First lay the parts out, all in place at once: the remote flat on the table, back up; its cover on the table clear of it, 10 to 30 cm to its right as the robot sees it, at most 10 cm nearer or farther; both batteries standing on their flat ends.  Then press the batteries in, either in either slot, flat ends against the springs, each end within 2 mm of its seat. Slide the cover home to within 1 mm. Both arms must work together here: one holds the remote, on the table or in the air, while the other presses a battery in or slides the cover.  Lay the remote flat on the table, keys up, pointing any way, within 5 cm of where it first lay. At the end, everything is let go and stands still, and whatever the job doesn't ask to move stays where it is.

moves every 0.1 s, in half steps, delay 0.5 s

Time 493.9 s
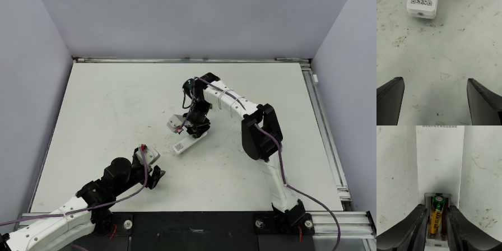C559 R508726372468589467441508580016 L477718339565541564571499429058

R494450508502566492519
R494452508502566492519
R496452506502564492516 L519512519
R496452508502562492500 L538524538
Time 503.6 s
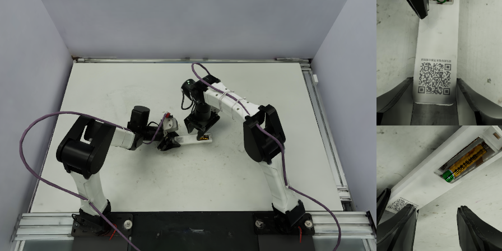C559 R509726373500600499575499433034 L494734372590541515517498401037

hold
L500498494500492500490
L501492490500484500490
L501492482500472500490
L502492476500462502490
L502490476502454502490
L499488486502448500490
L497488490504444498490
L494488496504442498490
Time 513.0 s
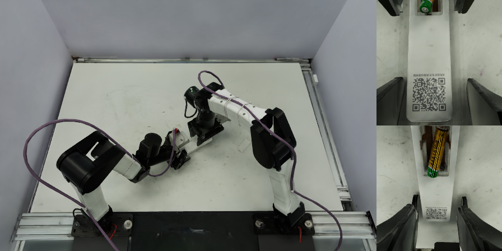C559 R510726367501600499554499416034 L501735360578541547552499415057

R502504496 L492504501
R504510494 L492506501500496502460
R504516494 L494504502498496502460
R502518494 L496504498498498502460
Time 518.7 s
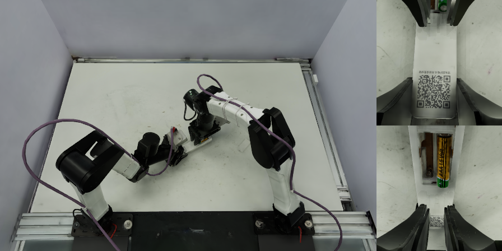C559 R509729367500600499553500415000 L499735362577540549554499416036

hold
R500504502
R502510502
R502516502
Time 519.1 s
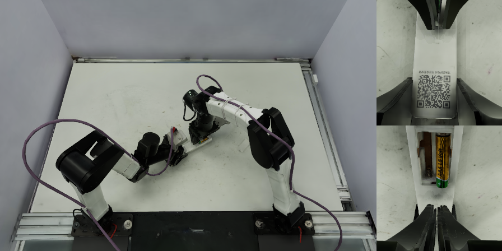C559 R509730366500600499553499415000 L499735362577540549554499416036

R502520502
R502518502
R500516502
R502516502
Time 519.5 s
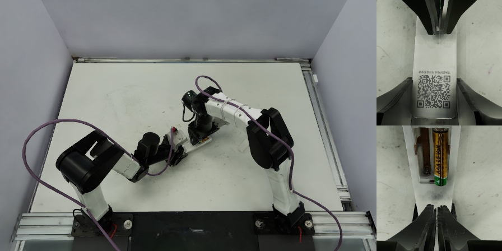C559 R508730366501600498552498415000 L499735362577540549554499416036

R502514500
R502514500
R502514500
R502512500
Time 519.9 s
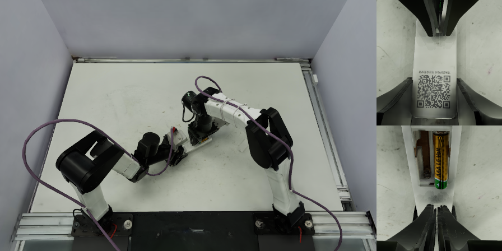C559 R508731366501600498552498415000 L499735362577540549554499416036

R502506502
hold
hold
hold
hold
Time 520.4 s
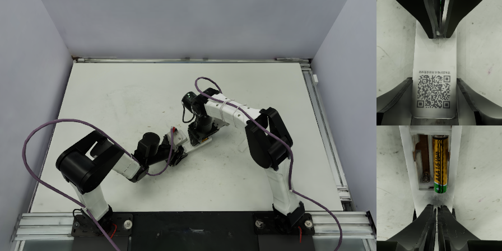C559 R508732366501600498552498415000 L499735362577540549554499416036

hold
R504500496
R504500494
R504500496
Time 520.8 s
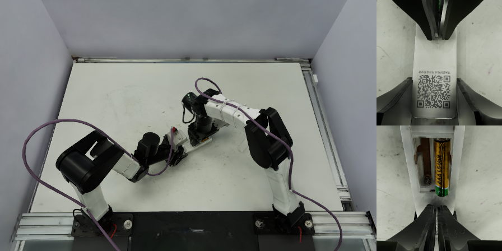C559 R508733366500600499552499415000 L499735362577540549554499416036

R502496498
R502496498
R502496498
R502496498
R502496498
R502496498
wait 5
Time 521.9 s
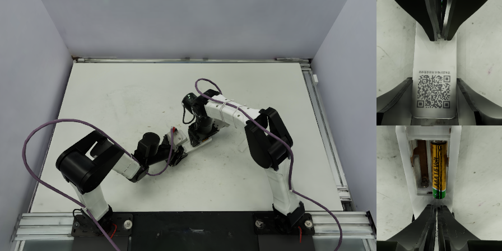C559 R508733366501600498552498415000 L499735362577540549554499416036

hold
R508498502
R514498507
R519498511
R521498511
R525498514
R527498516
R525498516
R525498518
R525498518
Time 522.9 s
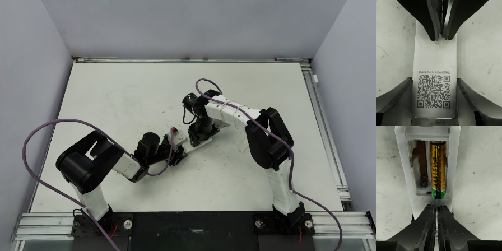C559 R509733366500600498552499415000 L499735362577540549554499416036

R525498518
R523498517
R523498517504500496500
R521498517504502496500
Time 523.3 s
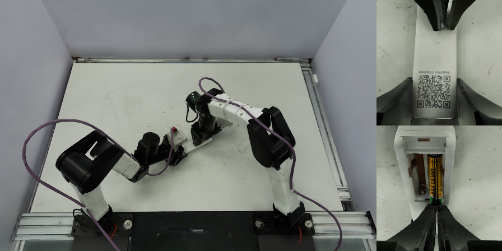C559 R511733367499600497552498415000 L499735362577540549554499416036

R521498517504502494500
R521498517504502494500
R521498517504502494500
R519498515504502494500
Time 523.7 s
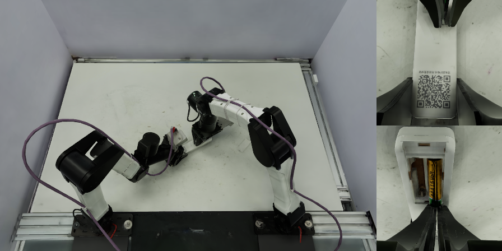C559 R511733367499600497553498415000 L499735362577540549554499416036

R517498515504502494500
R515498513504502494500
R515498513504502494500
R513498511504502496500
hold
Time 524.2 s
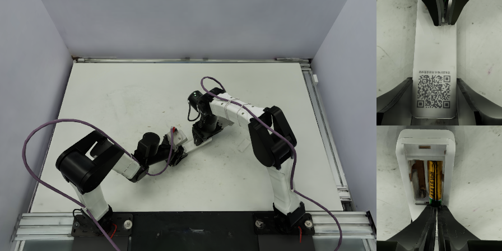C559 R512733367498600497553498415000 L499735362577540549554499416036

R475496486500494506500
R469496480498494508500
R469496482498494508500
R475496486498496508500
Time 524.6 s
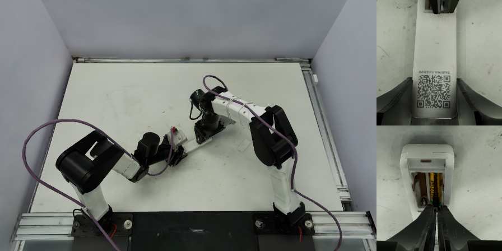C559 R517734371503600499550498413000 L499735362577540549554499416036

R484496493498500508500
R490496499498502506500
R494496502
R498496504
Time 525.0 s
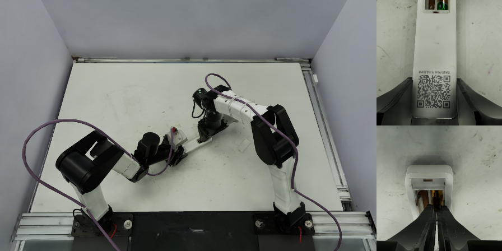C559 R517734370504600500551498414000 L499735362577540549554499416036

R498496504
R500498506
R500498506
R501502508
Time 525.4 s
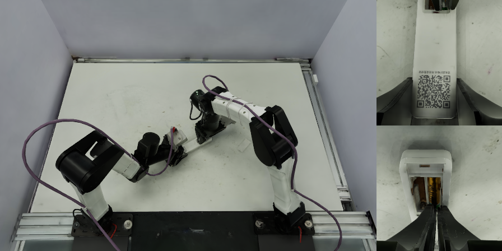C559 R515734369502600499552498415000 L499735362577540549554499416036

R501506510
R501510510
R501514510
R501514508
R504514506
R506514504
R506514504
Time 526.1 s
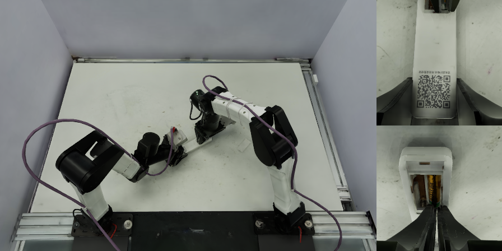C559 R515733369501600498552498415000 L499735362577540549554499416036

R506514502
R506514502
R506514502
R506514500
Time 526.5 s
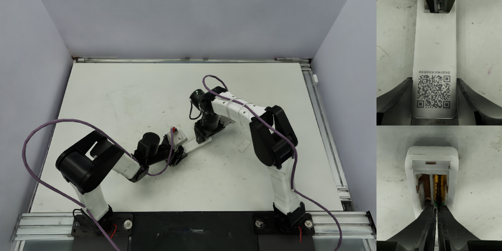C559 R514733369500600499552499415000 L499735362577540549554499416036

R504514498
R504514496
R502512496
R502512496
R502508498
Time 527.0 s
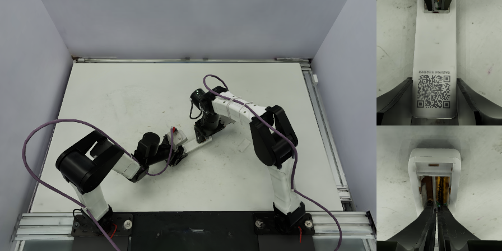C559 R514733370500600500551500414000 L499735362577540549554499416036

R502508498
R502508498
R502508498
R502508498
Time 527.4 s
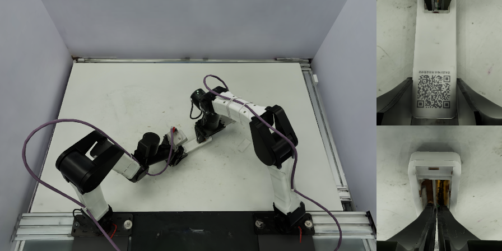C559 R514734370500600500551500414000 L499735362577540549554499416036

R502506498
R502506498
R502506498
R502506498
R502506498
R502506498
R502472498
R502438496
R504406504504496494500
R507376510512492493500
R513388523525484486500
R522410527533480478500
R526434530540474470540
R520442535546472471540
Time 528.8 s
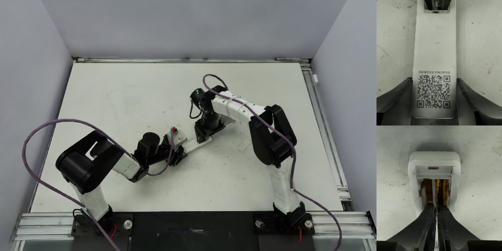C559 R515732371501600498552498415000 L499735362577540549554499416036

R515440545552470473538
R514438557556470475507
R514438561558470476500
R512434563560470478500
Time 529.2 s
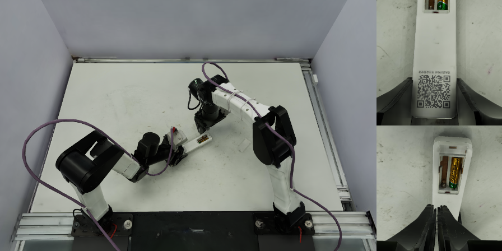C559 R517723375510599508558501419006 L499735362577540549554499416036

R510428567564468478500
R506422568565468480500
R503418572565468480500
R499416576567470482500
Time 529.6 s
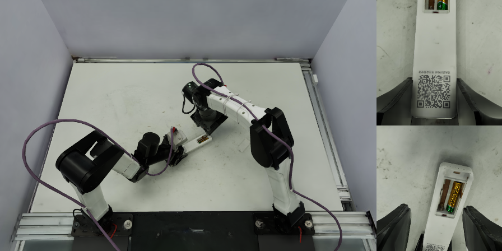C559 R520725379523594525570502429044 L499735362577540549554499416036

R497414576567470482500
R497414576567470482500
R493408578569470482500
R491402580571470484500
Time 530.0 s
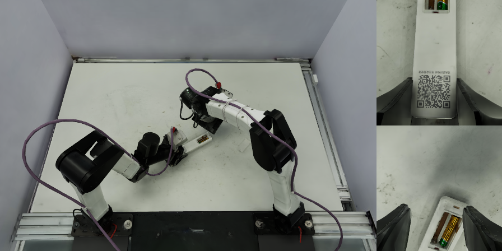C559 R523725385530584546582503442044 L499735362577540549554499416036

R489400579571470486500
R487396579571470486500
R485406579571470488500
R485412577571474492500
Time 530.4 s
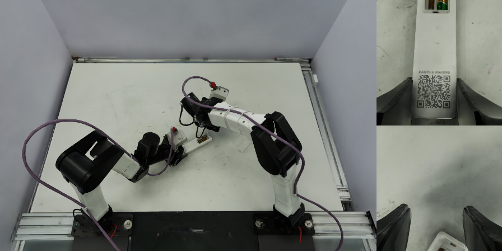C559 R526727391531569565590500457044 L499735362577540549554499416036

R484412567562480500500
R483420555550490507500
R485436545537496510500
R490454531527500512500
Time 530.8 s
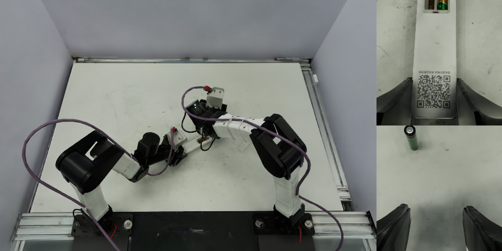C559 R527728397525551582596493475044 L499735362577540549554499416036

R495466522521502509500
R497470518519504511500
R497470516517504511500
R497470514517504511500
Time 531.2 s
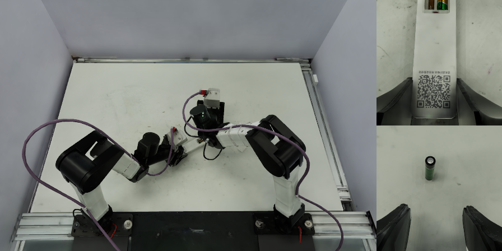C559 R526726403518536591598492484044 L499735362577540549554499416036

R497470514515504511500
R497466514515504511500
R495460514515504511500
R497456514515504513500
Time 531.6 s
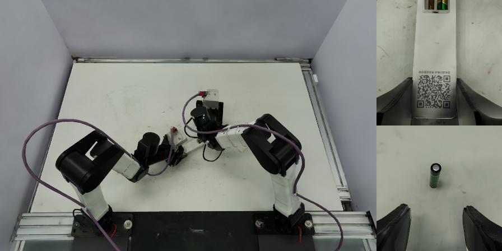C559 R525728404517532593599492485044 L499735362577540549554499416036

R497456514515504513500
R497456512515504511500
R497456512515504511500
R497460510513502511500
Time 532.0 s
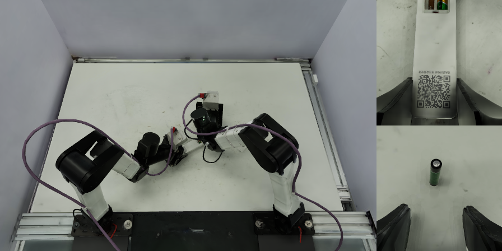C559 R525730404517532593599492485044 L499735362577540549554499416036

R498466508509502509500
R498470506508500506500
R498474504506500504500
R498476504
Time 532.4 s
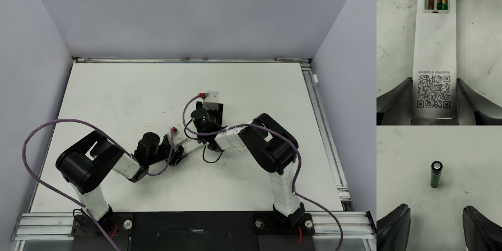C559 R525729405517530594599494484044 L499735362577540549554499416036

R498480502
R500490500
hold
R500506498
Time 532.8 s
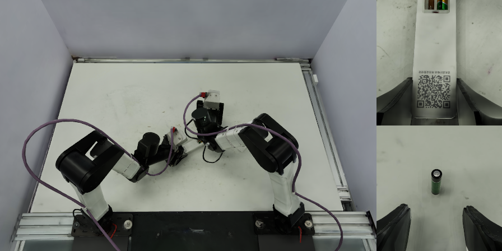C559 R525727406517528595598497483044 L499735362577540549554499416036

R500506498
R500506498
R500506498
R500506498
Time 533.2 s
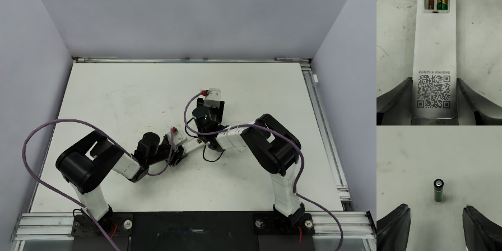C559 R525724406517526595599499483044 L499735362577540549554499416036

R500506500
R500504500
R500504500
R500504500
R503514514498500500494
R504522524498500500494
R504526528498500500495
R498528534
R488526533
R484518533500494502500
R484512529502494504500
R484510527502494504500
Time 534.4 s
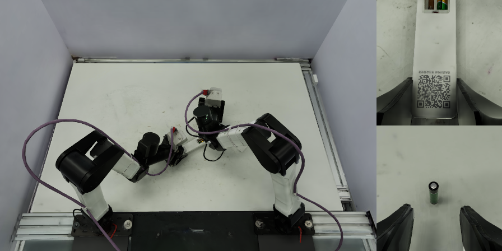C559 R527724408519526595598498481039 L499735362577540549554499416036

R484512527502496504500
R484514529
R484514531
R487514523
